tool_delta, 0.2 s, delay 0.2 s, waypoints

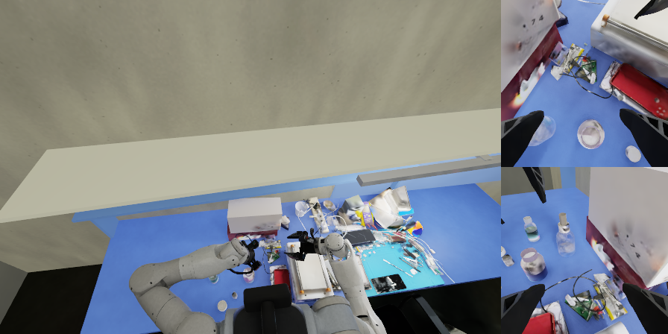R 154 1076 457, -81 53 24, 29 0 96, 82. L -26 1052 401, 33 90 30, 59 5 -80, 82. Camera 1288, -3 73 69, 100 4 0

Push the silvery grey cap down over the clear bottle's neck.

R500499501500501500500 L399476420496441485500
